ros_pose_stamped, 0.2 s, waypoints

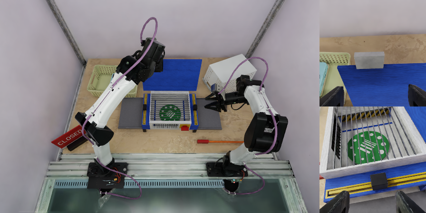R 291 -204 188, 12 85 -51, 98 -18 -8, 43. L 402 73 373, 82 -3 -57, -3 -100 1, 60. Camera -166 25 949, 50 1 -87, 0 -100 -1
right_pose: {position: {x: 0.2907, y: -0.2042, z: 0.1883}, orientation: {x: -0.680, y: -0.541, z: -0.359, w: 0.341}}
right_gripper: {position: 0.0431}
left_pose: {position: {x: 0.4022, y: 0.0732, z: 0.3732}, orientation: {x: 0.886, y: -0.012, z: 0.463, w: 0.013}}
left_gripper: {position: 0.0602}

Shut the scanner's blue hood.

right_pose: {position: {x: 0.2774, y: -0.2306, z: 0.1931}, orientation: {x: -0.746, y: -0.497, z: -0.329, w: 0.297}}
right_gripper: {position: 0.0437}
left_pose: {position: {x: 0.4302, y: 0.0764, z: 0.3601}, orientation: {x: 0.889, y: -0.011, z: 0.458, w: 0.012}}
left_gripper: {position: 0.0599}
